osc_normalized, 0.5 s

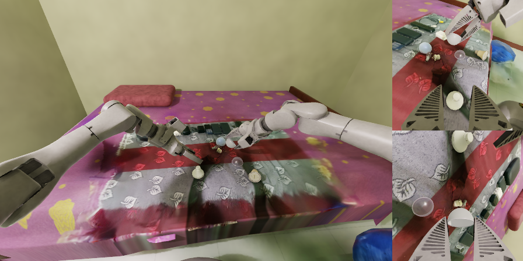R 700 -163 119, 55 35 -75, 42 66 62, 61. L 591 27 114, 20 -67 -72, -89 -43 15, 67. Base. Camera 44 24 615, 84 0 -54, 0 -100 0

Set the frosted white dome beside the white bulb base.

[-0.091, 0.110, 0.046, 0.535, 0.161, -0.120, 0.05, 0.061, -0.075, 0.071, -0.299, 0.128, 0.083, -0.23, 0.000, 0.000, 0.000]
